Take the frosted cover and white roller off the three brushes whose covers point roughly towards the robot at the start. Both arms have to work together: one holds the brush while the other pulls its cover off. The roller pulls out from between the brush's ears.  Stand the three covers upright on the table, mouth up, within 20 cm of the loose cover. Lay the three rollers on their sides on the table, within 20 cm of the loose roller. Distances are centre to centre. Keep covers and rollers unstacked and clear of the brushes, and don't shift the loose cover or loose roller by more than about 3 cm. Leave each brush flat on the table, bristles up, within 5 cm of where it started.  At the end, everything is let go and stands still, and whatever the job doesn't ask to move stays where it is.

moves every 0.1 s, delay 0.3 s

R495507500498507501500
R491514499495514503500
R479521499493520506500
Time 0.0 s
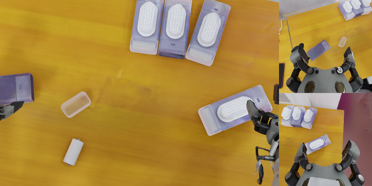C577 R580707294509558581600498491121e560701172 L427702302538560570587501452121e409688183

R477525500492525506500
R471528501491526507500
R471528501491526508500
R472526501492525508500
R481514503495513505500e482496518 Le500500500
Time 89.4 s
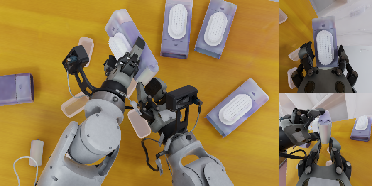C577 R506713309454506589579549537025e571699182 L499708324529540587549416523082e441697203

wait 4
R502501498
R504501497
R504501496499499499490
R503500496497499498490
R502500497 L498500502
L497499502
L496500502
L496500502
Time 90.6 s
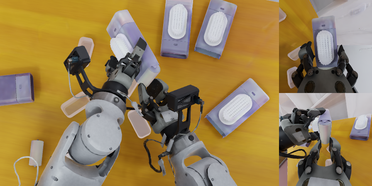C577 R507713308453509588579549537025e573699182 L500708324530541586549416523082e441697203

L496500502
L496500502
L496500502
L496500502
R501501498498498499490 L496500502
R501501497497497498490 L496500502
R501500497496497498490 L496499502
R501500497495497497490 L496499502
R501500497494496497490 L496499502
R502499497494496497490 L496499502
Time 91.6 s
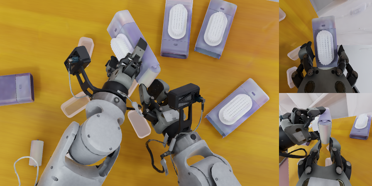C577 R507713307451512587579549537025e574698182 L501708324530541586549416523082e441697203

R502499496494496496490 L496499502
R502499496493495496490 L496499503
R503498497492494496482 L497499502
R504496498492494495500
R503495497492494495500
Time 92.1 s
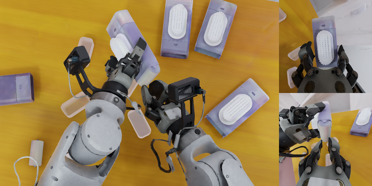C577 R508714306447525581579549537010e578697184 L500708324529541587549416523082e441697203

R500500500500500500500
R500500500500500500500
R498506495496498499500
R499498499
hold
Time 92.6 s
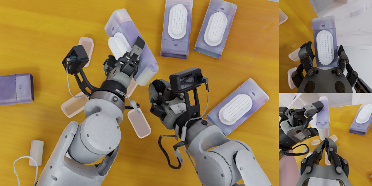C577 R509713305443535575579549537000e582695188 L499708324528540587549416523082e441697203

R498500498
R498500498
R497500499509505504540
R496500499517510508540
R493506494518511510532
R493506495518511511512
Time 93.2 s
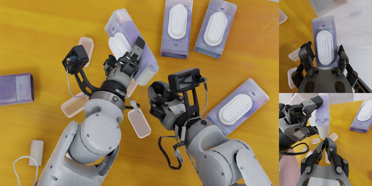C577 R509713305444534575579549537005e581695187 L499708324529540587549416523082e441697203

R492507501509506507500
R490508507
R492500511
R493499510
R495500505500500500460
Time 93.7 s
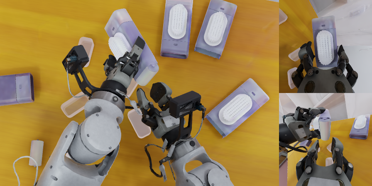C577 R507714306454506589579549538041e573698180 L499708324529540587549416523082e441697203

R497500501500500500460
R498500499500500500472
R499500499500500500475
R499500499500500500475
R499500499500500500475
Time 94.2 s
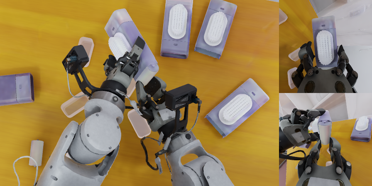C577 R506713309454506589579549537026e571699183 L499708324529540587549416523082e441697203

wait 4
R501500498
R502500497499499499490
R503500496
R502500496498498499490
R502500496497498499490 L497500501
R502500496497498499490 L497500502
R501500498 L496500502
L496499502
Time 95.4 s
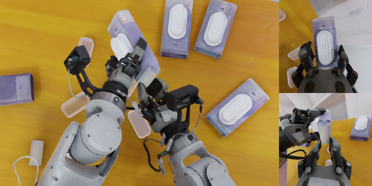C577 R507713308453508588579549537026e572699182 L500708324530541586549416523082e441697203

L496499502
L496499502
L496499502
L496499502
L496499502
L496499502
R501501499499499499490 L496499502
R502501499498498499490 L496499502
R502501498497498498490 L496499502
R502501498497498498490 L496499502
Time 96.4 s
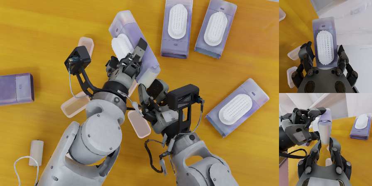C577 R507713307452510587579549537026e573698182 L501708324530541586549416523082e441697203

R502501498497498498490 L496499502
R502501499496497498490 L496499502
R502501499497498499490 L496499502
R502500500 L498499501
R502501501 L498499501
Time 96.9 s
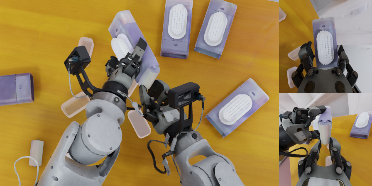C577 R507713306450516585579549538026e575698182 L500708324529541586549416523082e441697203

R502501501 L498499501
R502501500 L498499501
R502501500
R502501500
R502502501
R502502501
R502502501
R502502501
R502501500497499498490
R502501499494497496490
R503500499493496496490
R503500499493496496490
R503500499493496495490
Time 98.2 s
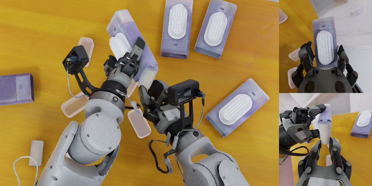C577 R507713306447520583578549538026e577697183 L499708324529541587549416523082e441697203

R503500499493496495490
R503500499493496496490
R503500498493496496490
R502500499496497497490
hold
